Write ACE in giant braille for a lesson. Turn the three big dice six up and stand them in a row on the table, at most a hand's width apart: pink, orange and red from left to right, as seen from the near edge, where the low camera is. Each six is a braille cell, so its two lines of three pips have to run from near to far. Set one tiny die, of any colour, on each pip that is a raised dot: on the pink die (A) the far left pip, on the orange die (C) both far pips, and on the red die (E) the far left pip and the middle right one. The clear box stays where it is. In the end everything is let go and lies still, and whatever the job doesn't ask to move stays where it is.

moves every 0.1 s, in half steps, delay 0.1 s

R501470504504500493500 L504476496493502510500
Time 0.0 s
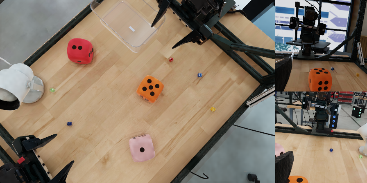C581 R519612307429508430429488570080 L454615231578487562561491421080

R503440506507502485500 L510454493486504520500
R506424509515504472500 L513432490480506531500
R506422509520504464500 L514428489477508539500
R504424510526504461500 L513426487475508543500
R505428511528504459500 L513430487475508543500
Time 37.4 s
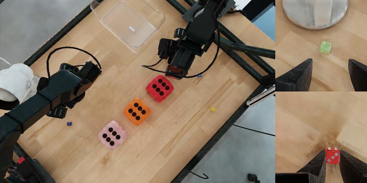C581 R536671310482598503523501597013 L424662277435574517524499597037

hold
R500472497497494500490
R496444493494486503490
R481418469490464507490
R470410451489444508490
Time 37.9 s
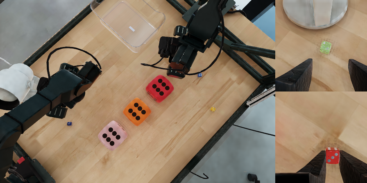C581 R535664308481598499516504599013 L424662277435574517524499597037

R463420436494430506490
R461436434504428501490
R456448429508428503490
R453452426508428503490
R455466427508438503490
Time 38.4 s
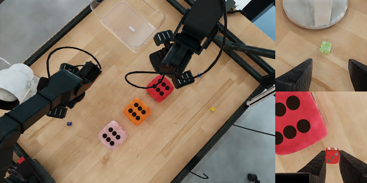C581 R525647292483598487458504590013 L424662277435574517524499597037

R459476429507446502490
R470498449507464499490
R479512467506478497490
R492512486504492499490
R497504494
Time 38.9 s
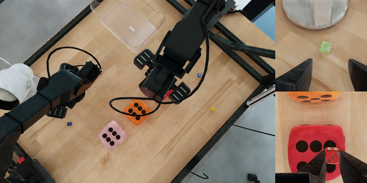C581 R517645279488598488429500571013 L424662277435574517524499597037

hold
hold
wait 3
R500514500
R503528503
R501528504
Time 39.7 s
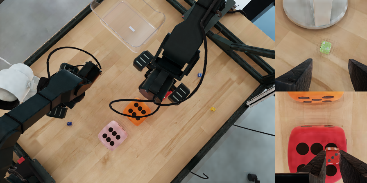C581 R517646279488599488429500570013 L424662277435574517524499597037

R500520503
R500512500
R501510501
R501506501499500499515
R499502501499500499515
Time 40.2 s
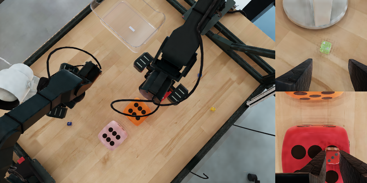C581 R517651279488599488429500570013 L424662277435574517524499597037

R500500500500500500512
hold
hold
hold
hold
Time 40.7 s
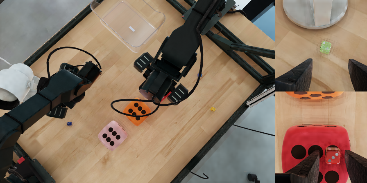C581 R517651279488599488429500570026 L424662277435574517524499597037

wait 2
R513476504499498501500
R522454509497494503500
R563474519496480501500
R596506533499468501500
R615528539500456500505
R615528539499452501505
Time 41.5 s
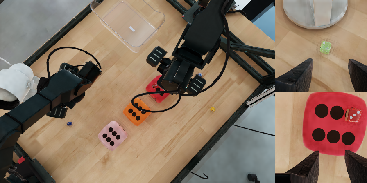C581 R529647284488598485421500561026 L424662277435574517524499597037

R611532537496450501506
R610536536496448501500
R593540533501454501500
R579540527506458500500
R553532518507472499500
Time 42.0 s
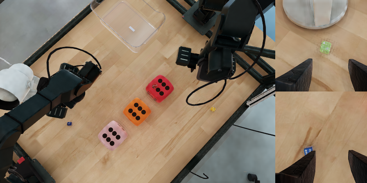C581 R558655294496598480402500519033 L424662277435574517524499597037

R538524511507480499500
R518512505504490499500
R506504503
hold
hold
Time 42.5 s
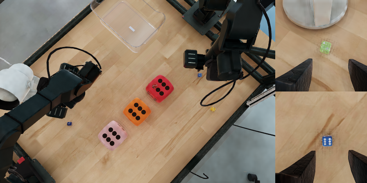C581 R564659296499599483400500507033 L424662277435574517524499597037

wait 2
R503524497
R504548496497498500500
R506550494
R503542494501498501500
R501528496
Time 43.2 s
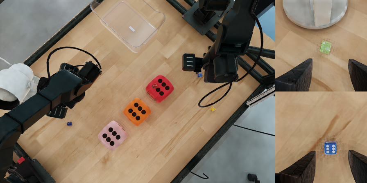C581 R564666295499598482400500506033 L424662277435574517524499597037

R499518499
R500512500500500500474
R500510500500500500474
R499506499500500500484
R500502500501500499495
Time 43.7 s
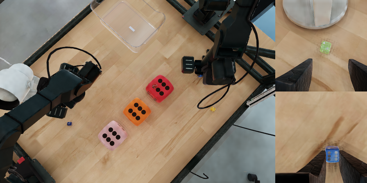C581 R565671294499598482400500506013 L424662277435574517524499597037

R500502500501500499495
R500502500500500500495
hold
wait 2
R486472497496508501490
R475444494493514501490
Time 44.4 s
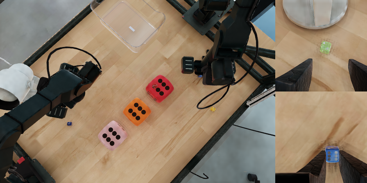C581 R564670294500598482400501506013 L424662277435574517524499597037

R434428478494538500490
R400432469499558499490
R380432463501568499490
R382432464506566497490
R392436466504556499490
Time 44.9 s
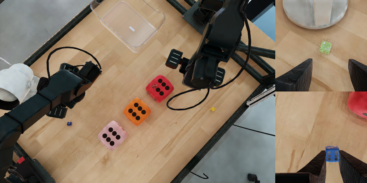C581 R544654287492598482411501545013 L424662277435574517524499597037

R402442467501546499490
R431470478500530500490
R452488485500520500490
R479500493500508500490
R492500497
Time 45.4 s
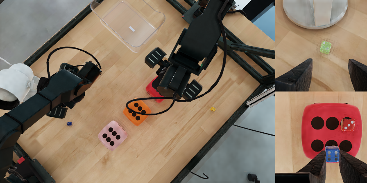C581 R526645281488598487428501570013 L424662277435574517524499597037

hold
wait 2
R501514499
R500528497
R500528500
R500520500
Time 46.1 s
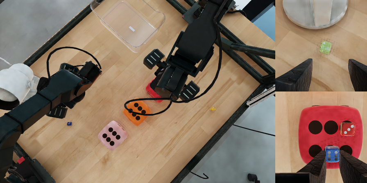C581 R525648281488598487429501570012 L424662277435574517524499597037

R500512500
R500508500
R500504500501500499515
R500502500501500499515
R499502499500500500512
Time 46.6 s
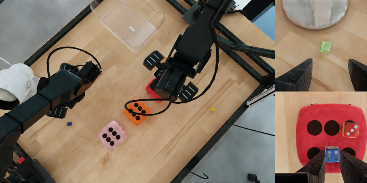C581 R525651281488598487429501570019 L424662277435574517524499597037

hold
hold
hold
hold
R516476496
R530454491496498501500
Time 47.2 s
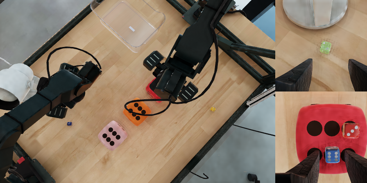C581 R525650281488598487429501570026 L424662277435574517524499597037

R567478474499490501500
R598512463501486499500
R614532457501486499505
R614534457501488499505
R612534455500490500506
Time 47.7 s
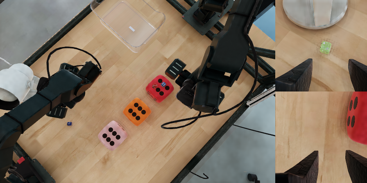C581 R546650273490599486422501563029 L424662277435574517524499597037

R612534455500490500500
R605530459500490500500
R595528461500492500500
R571520470497494500500
R551514478499494501500
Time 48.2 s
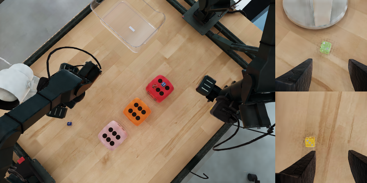C581 R572658264491599486417501556033 L424662277435574517524499597037

R523506489
R507502496
hold
hold
hold
